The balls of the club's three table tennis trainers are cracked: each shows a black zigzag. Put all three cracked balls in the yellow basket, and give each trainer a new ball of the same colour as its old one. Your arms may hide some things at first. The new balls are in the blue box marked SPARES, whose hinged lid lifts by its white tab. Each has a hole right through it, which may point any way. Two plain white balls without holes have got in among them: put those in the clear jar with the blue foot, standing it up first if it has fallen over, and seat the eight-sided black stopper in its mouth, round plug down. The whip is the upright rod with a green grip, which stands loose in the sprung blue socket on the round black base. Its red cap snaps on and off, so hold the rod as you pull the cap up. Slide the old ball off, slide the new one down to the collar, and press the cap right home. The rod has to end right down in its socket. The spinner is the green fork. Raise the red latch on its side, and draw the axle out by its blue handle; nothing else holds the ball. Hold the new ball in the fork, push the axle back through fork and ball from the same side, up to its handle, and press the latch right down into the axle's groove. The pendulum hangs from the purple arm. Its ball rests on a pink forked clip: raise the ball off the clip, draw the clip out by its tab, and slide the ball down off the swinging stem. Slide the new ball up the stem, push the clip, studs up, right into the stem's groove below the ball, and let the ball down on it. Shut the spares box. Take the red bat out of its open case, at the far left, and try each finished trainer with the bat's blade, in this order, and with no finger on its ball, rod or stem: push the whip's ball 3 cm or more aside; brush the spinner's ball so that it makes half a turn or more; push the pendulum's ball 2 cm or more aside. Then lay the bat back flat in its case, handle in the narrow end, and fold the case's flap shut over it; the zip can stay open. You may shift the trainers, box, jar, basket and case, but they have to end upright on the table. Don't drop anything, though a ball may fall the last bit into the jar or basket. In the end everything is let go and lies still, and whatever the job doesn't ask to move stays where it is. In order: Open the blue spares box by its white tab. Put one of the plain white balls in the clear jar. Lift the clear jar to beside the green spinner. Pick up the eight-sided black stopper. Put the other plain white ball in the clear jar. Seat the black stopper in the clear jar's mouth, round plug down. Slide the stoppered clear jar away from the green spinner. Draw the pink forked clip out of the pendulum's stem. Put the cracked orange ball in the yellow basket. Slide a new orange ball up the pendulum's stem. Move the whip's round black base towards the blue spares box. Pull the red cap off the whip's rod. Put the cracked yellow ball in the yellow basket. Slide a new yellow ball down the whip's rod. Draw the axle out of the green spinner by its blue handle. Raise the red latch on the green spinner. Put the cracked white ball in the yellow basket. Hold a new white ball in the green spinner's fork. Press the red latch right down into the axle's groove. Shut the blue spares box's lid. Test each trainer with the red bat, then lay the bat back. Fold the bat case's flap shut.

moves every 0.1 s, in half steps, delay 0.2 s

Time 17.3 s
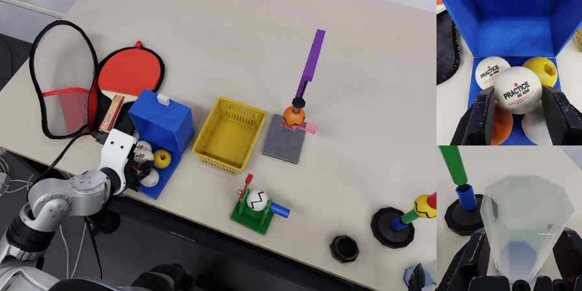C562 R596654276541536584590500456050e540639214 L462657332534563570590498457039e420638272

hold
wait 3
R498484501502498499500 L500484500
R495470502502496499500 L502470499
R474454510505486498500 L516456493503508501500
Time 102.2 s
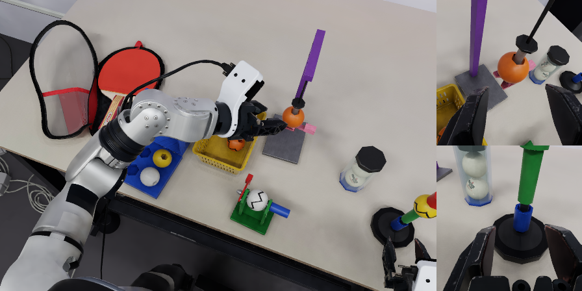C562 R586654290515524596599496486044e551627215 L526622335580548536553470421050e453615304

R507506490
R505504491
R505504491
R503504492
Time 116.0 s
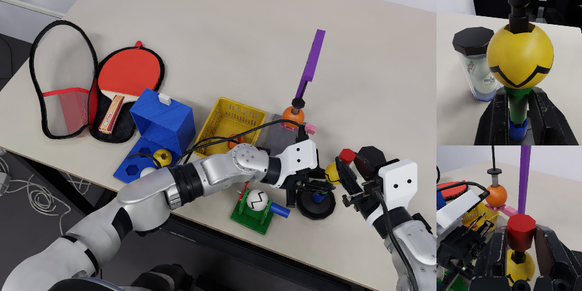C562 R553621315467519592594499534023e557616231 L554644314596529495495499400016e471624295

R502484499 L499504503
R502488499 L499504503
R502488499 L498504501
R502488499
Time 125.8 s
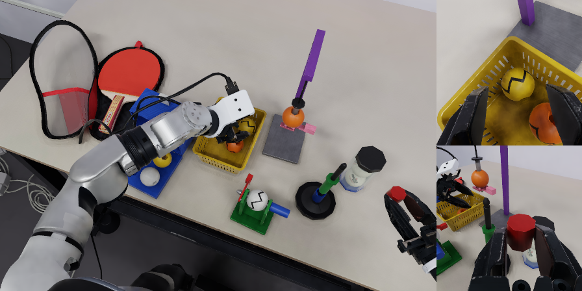C562 R569622300467517593594500533022e557614221 L513654353561566544537526411051e452617303

L467420451499480474500
L458428438499482474500
L461436434502486475500
L458446436502486475500
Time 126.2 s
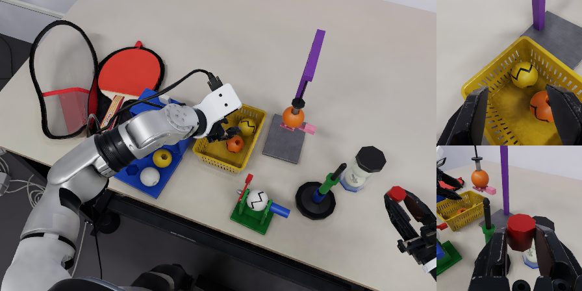C562 R569622300467517593594500533022e557614221 L506644348561560552551521417051e444619302

L474458457502492481500
L472460458501492482500
L460466455500486485500
L446470443499484483500
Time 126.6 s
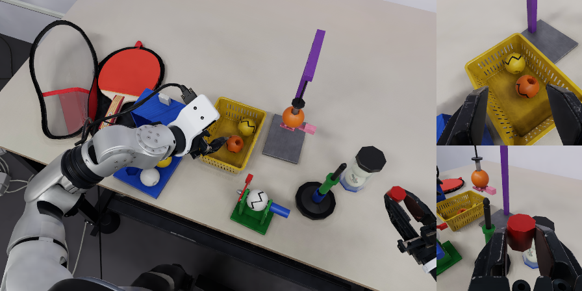C562 R569622300467517593594500533022e557614221 L500638340562553557559516421051e434624298

L444476444498482481500
L437488448497480484500e456534452
L441494452495480485500e460530450
L443510467493478490500
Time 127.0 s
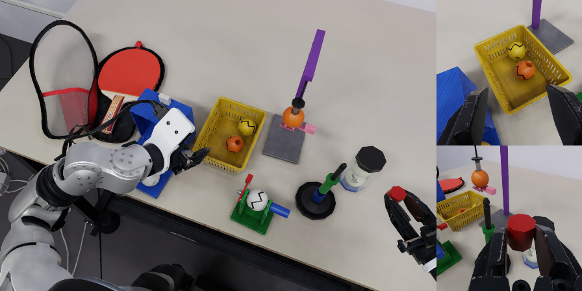C562 R569622300467517593594500533022e557614221 L491637332559551562568511427051e428628293

L442530478489474494500
L449534488489476496500
L454540497488478497500
L458542504489478501500
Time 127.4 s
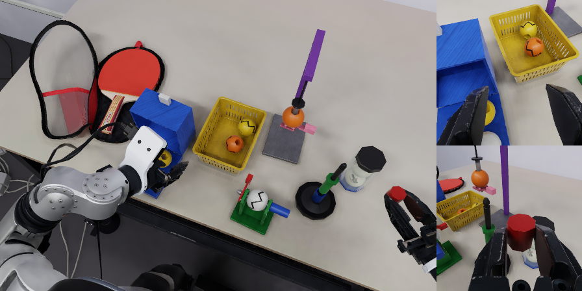C562 R569622300467517593594500533022e557614221 L479642325551554568579503439051e421633283

L461544507489480501500
L466538507490482502500
L477526504494488501500
L481522502494490501500
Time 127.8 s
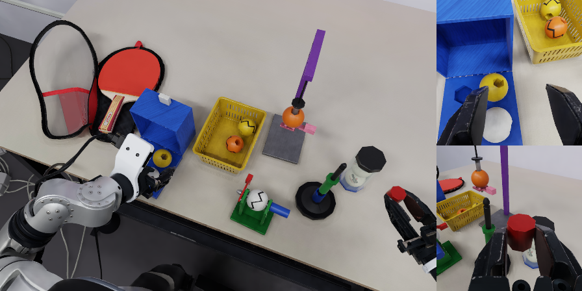C562 R569622300467517593594500533022e557614221 L472649326542558570586500448051e419635277

L483522501494492501500
L483522501494492501500
L485520500496492500500
L486518498496494500500
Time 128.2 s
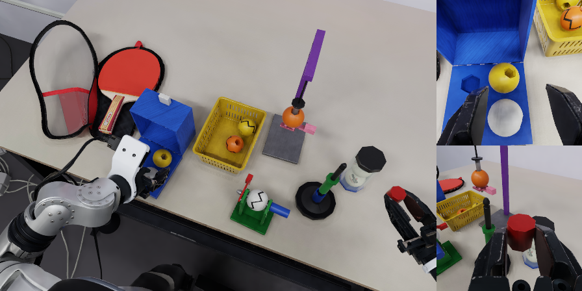C562 R569622300467517593594500533022e557614221 L470652327538560570588500453051e419636275

L486518498496494500500
L487516500496494500500
L488514499496494500500
L492510497
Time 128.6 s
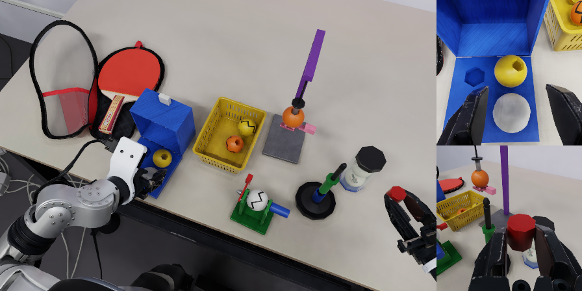C562 R569622300467517593594500533022e557614221 L467655327535562570590499456051e419637273

L496506495
L497504497
L498504496
L498504496
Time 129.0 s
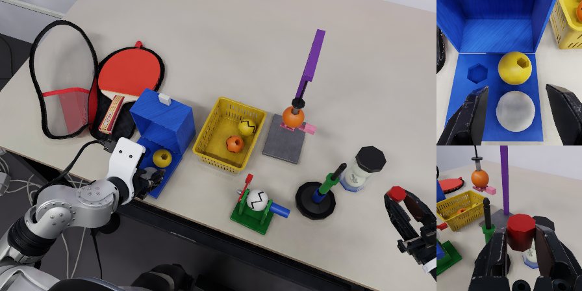C562 R569622300467517593594500533022e557614221 L467655327534562570590499457051e418637273

L498504496
hold
hold
hold
hold
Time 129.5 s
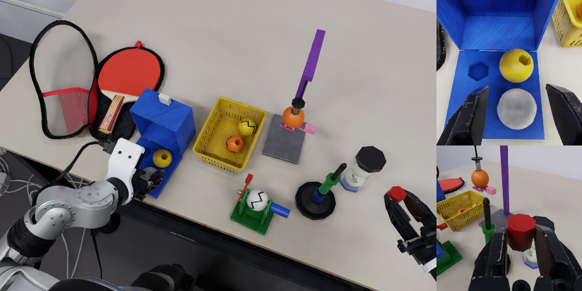C562 R569622300467517593594500533022e557614221 L466656327534563570590499457051e419637272

L506506508
L510512517
L512522527
L512526525
L509522520
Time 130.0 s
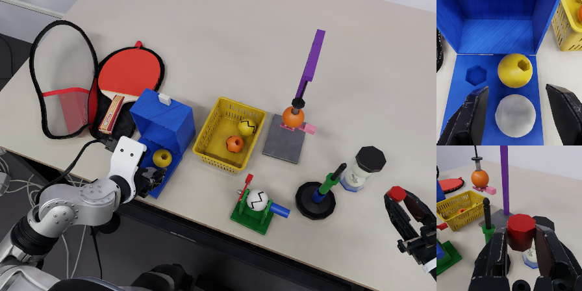C562 R569622300467517593594500533022e557614221 L468657329535562570590498457051e420638273

L507518516
L507516516
L507514516
L507514515
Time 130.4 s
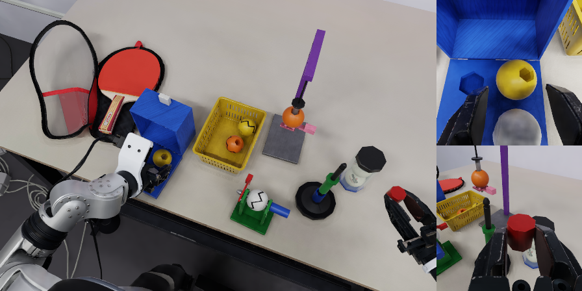C562 R569622300467517593594500533022e557614221 L469660333534563570590498457051e422639275

L506512513
L508512512
L507510510
L505506506501500502494
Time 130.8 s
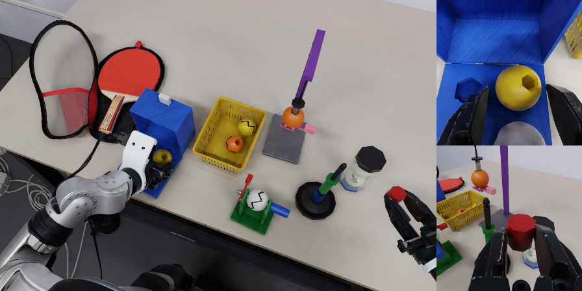C562 R569622300467517593594500533022e557614221 L470663335534563570591498458051e423639276

L502502504501502502494
L503500503500502500488
L501498502500502500488
L501498502501500502488
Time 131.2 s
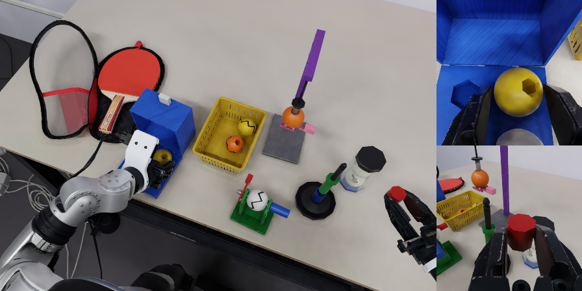C562 R569622300467517593594500533022e557614221 L471664335534563569590498457043e424639277

L501498502501500502488
L501498502501500502494
L502500499500500500494
L500500500500500500494
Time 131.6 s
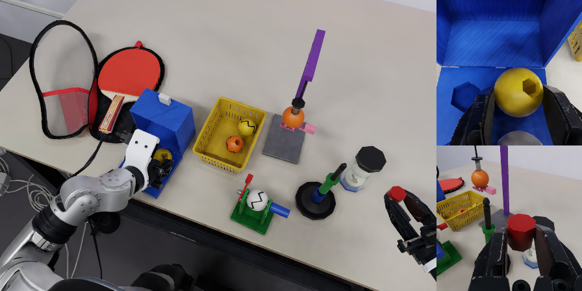C562 R569622300467517593594500533022e557614221 L471663336534563570590498457039e424639277

L500500500500500500504
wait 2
L502486499
L501472497
L515452480502506495500
L526440466507510490500
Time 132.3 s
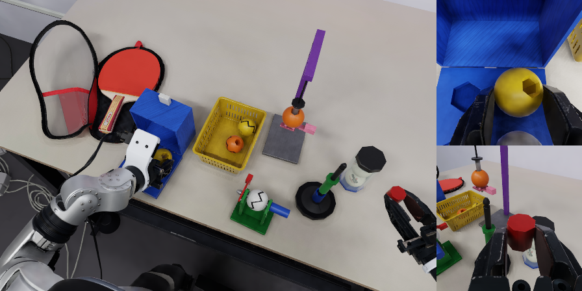C562 R569622300467517593594500533022e557614221 L471662335534564569590499457039e424639277

L544440451507514486500
L553446447507516486500
L554454449504516485500
L560456468500518487500
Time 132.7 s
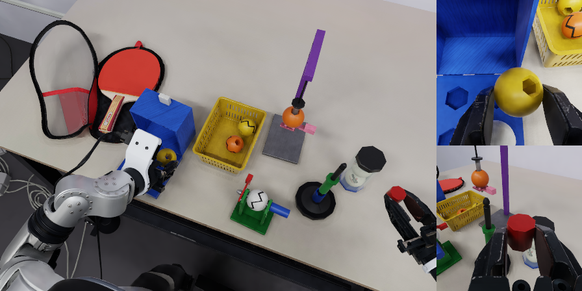C562 R569622300467517593594500533022e557614221 L477652329542559569587495451039e425639279

L570458484497520488500
L568468491494520492500
L566480501489518494500
L567482511487518495500
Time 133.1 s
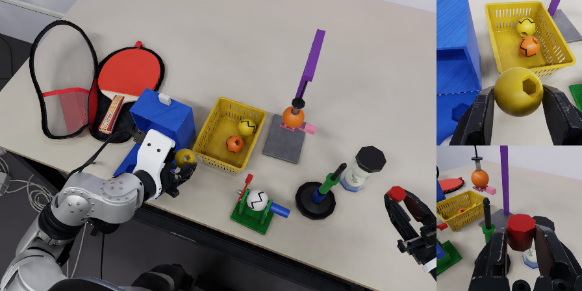C562 R569622300467517593594500533022e557614221 L489643326554553565581489442039e431638284

L573478520486518493500
L547492512489512496500
L551490510488514497500
L559482513488516497500
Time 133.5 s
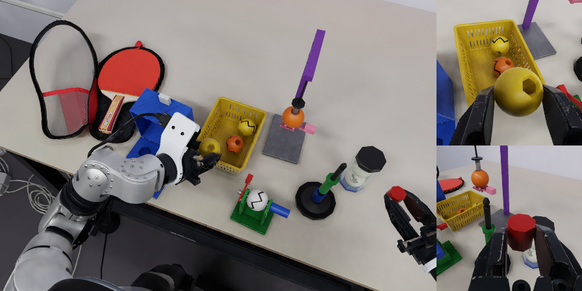C562 R569622300467517593594500533022e557614221 L500639329562554557574483435039e439634292

L575472516486518493500
L576480503482520495500e566470525
L575482492480518496500e570472519
L575480486480518496500
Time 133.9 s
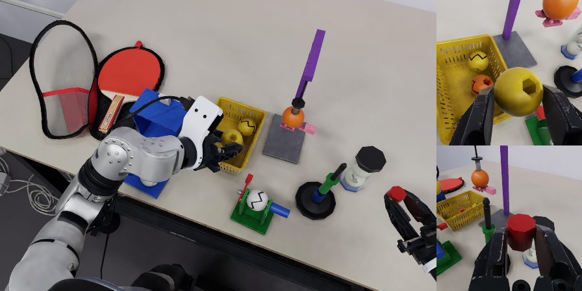C562 R569622300467517593594500533022e557614221 L509635331568555549568478430039e446630297

L572476485480516494500
L570478479480516494500
L561484474481516498500
L550486479484512499500
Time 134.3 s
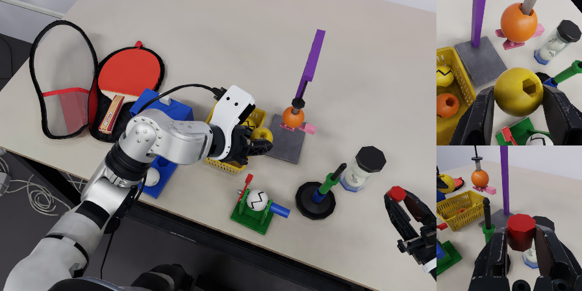C562 R569622300467517593594500533022e557614221 L524630328575558533558466426039e458624300

L533490485490508498500
L529492487492508497500
L527488488494508496500
L529486487495508498500
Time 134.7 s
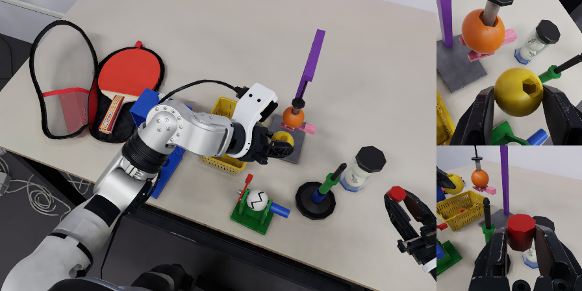C562 R569622300467517593594500533022e557614221 L530629325577559524554460426039e463620301

L524488489495506498500
L522488490497506497500
L522488490497506497500
L522486490497506497500e523488496
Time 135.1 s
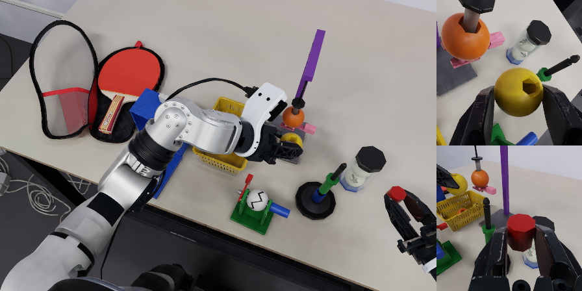C562 R569622300467517593594500533022e557614221 L534628324578560520552456426039e466617301

L522488490497506497500
L515488493
L505488498
L506488495
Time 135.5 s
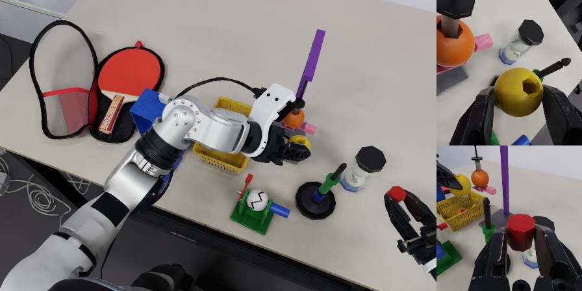C562 R569622300467517593594500533022e557614221 L536628323579560517550454427039e468616300

L506488495
L506488495
L506488495
L505492496
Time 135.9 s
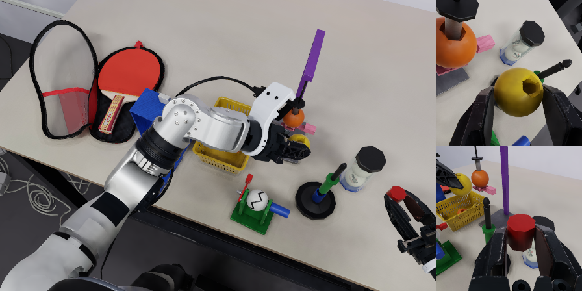C562 R569622300467517593594500533022e557614221 L536627323579559516550454426039e468616300

L503496497
L501498497
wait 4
L513486494
L522474490501500502500
L535466484
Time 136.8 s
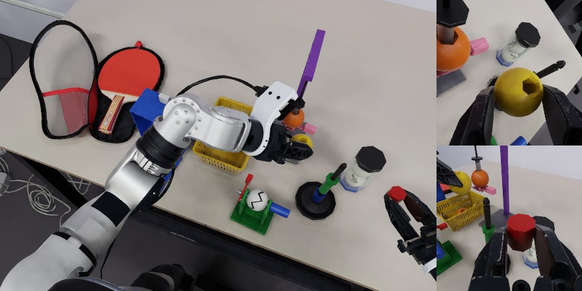C562 R569622300467517593594500533022e557614221 L537626322579559516549454425039e470614300

L541470484498496505500
L548482480498496505500
L551494481498496505500
L547506487499496507500
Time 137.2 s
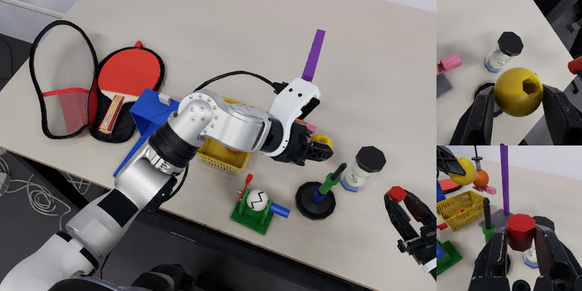C562 R569622300467517593594500533022e557614221 L545618317579559515548455425039e475608298

L543510489501496506500
L529514496501494506500
L516514501500494504500
L505516506
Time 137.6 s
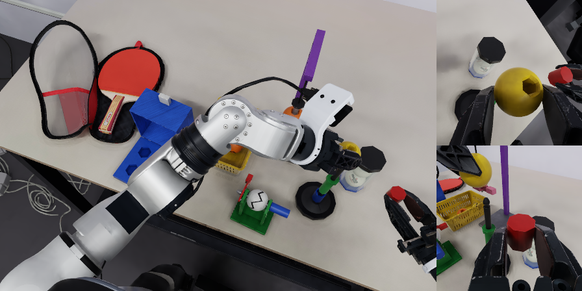C562 R569622300467517593594500533022e557614221 L554618313578561515549455425039e481603295

L501520508
L499528507
L496534506
L497538503
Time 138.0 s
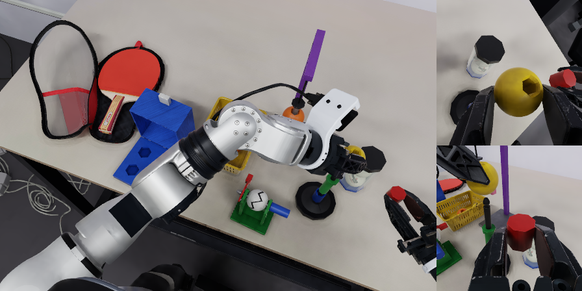C562 R569622300467517593594500533022e557614221 L554621314577562515551455426039e482604294

L497540503
L500528504
L498526505
L497526503
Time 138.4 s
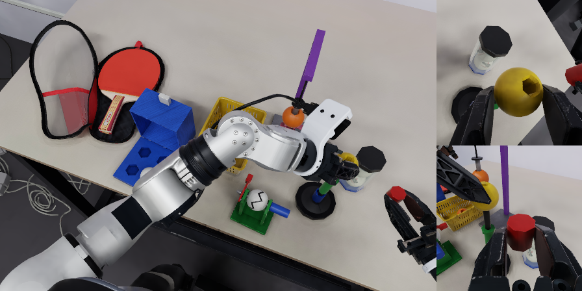C562 R569622300467517593594500533022e557614221 L554627314577562515551455427039e481609294

L497530503
L499524503
L499518503
L499516503
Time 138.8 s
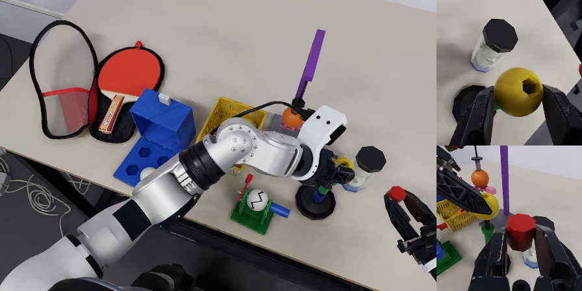C562 R569622300467517593594500533022e557614221 L554631314577562516551455427039e480612294

L499518503
L499522503
L499520503
L499514503503500503514
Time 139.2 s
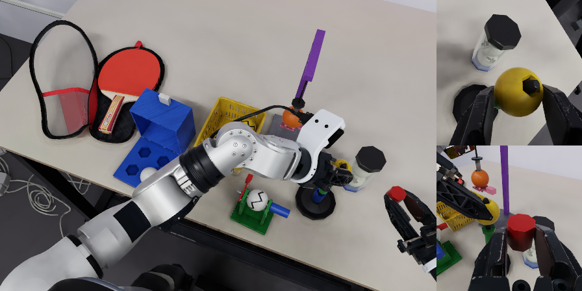C562 R569622300467517593594500533022e557614221 L554633314577562516551455427039e480613294

L499508503503500503511
L499506503503500501507
L497506503
L497506503
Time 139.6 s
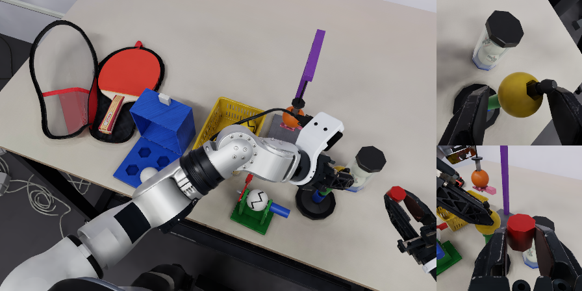C562 R569622300467517593594500533022e557614221 L554634313577561516550455426050e480614294

L497506503
L498504505
L498504505
L499504503
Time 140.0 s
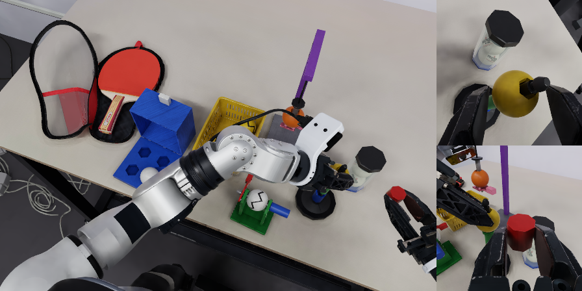C562 R569622300467517593594500533022e557614221 L554635314577561516550456426050e479614294

hold
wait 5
R487492510 L486488498
R476484520 L471478494
R458478534501498502490 L451464489
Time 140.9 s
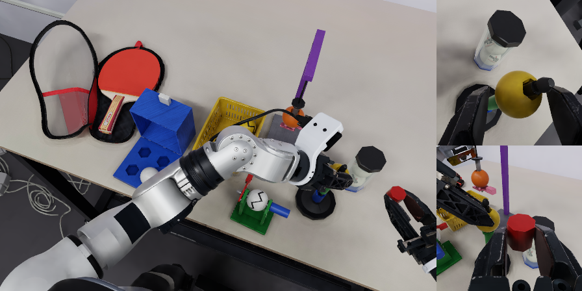C562 R569622300467517593594500533022e557614222 L553635314576562518552457426050e478615294

R453478537 L444460488
R459484532 L452466491
R461492526 L464474492
R466496526 L468482497
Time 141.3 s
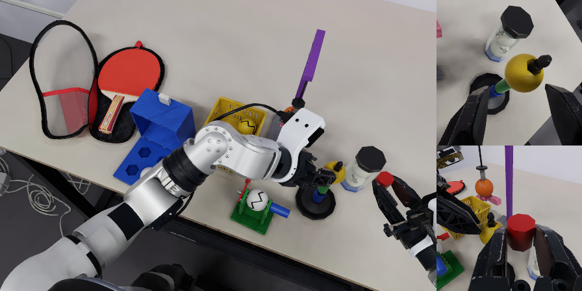C562 R563619306467517593594499534022e558614224 L544631314576563518552457426050e474619296

R467498524 L471488500
R472498521502500504490 L475490498
R480498514 L484492499
R482498513 L492492497e506504495
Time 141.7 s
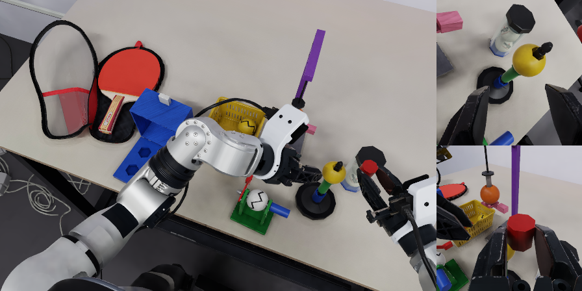C562 R558618310467517593594500533022e558614226 L539630314576562518552457426050e472621296

R482496513 L498494496e510502493
R480496514 L498496501
R482496513
R482498513502498504490
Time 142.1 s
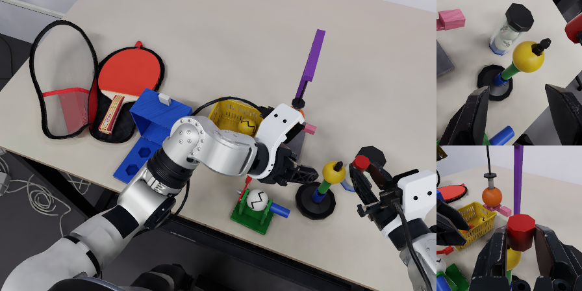C562 R556618312468517593595500533022e558615227 L538629314577562517551457426050e472622296

R484498509
R489498505
R493496503
R495496502
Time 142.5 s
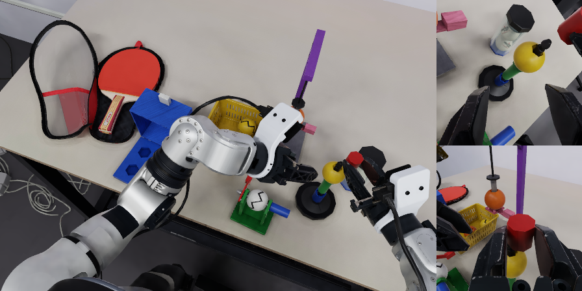C562 R554619313468517593594500533022e558616228 L538629314577561517551457426050e472622296

R495496502
R496496502
R496498502
hold
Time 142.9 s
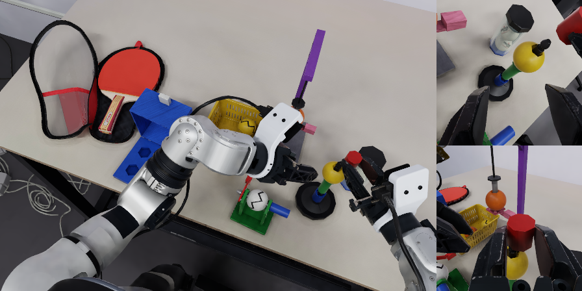C562 R554618313467516593594501533022e557616228 L538629314577561517551456426050e472622296

hold
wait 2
R497498503
R494498505
R492500506
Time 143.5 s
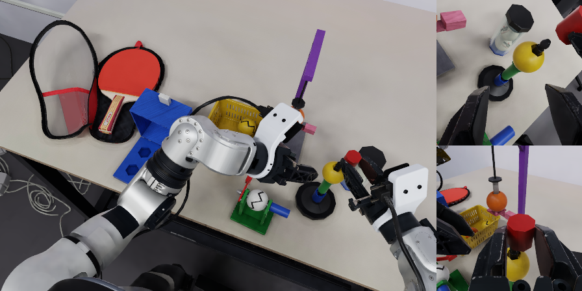C562 R553618313467516593594501533022e557616229 L538629314577561517551456426050e472622296

R492500506
R494500505
R497500503
hold
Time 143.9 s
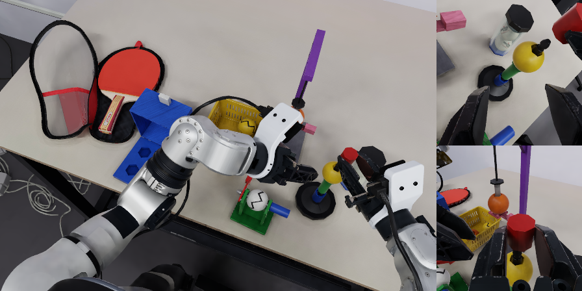C562 R552618315467516593594501534022e557616229 L538629314577561517551456426050e472622296

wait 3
R502506499
R502510499
R502516499
R504522498
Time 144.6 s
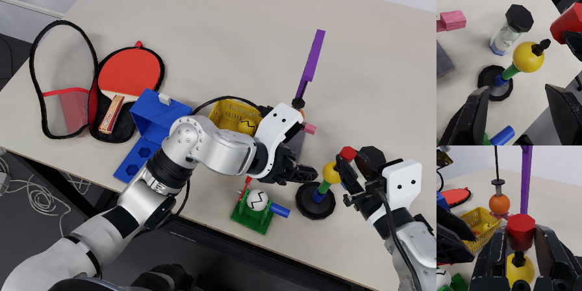C562 R552618315466515593594502534022e557617229 L538629314577561517551456426050e472622296

R504526498
R504526500
R503524501
R504524498
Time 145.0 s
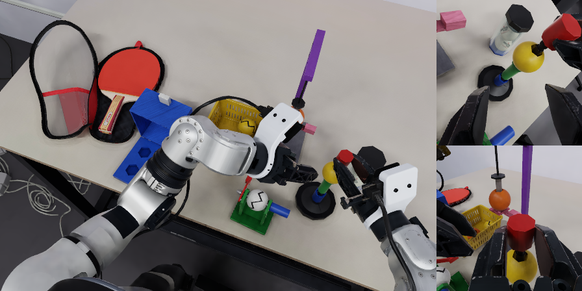C562 R551621315466515593594503534022e557618229 L538629314577561517551456426050e472622296

R504524498
R504516498
R502516499
R503522497
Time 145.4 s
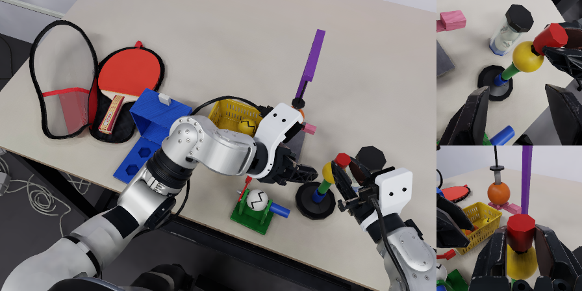C562 R552624315466514593594502534022e556620229 L538629314577561517551456426050e472622296

R503524497
R503522497
R501512497
R501512497
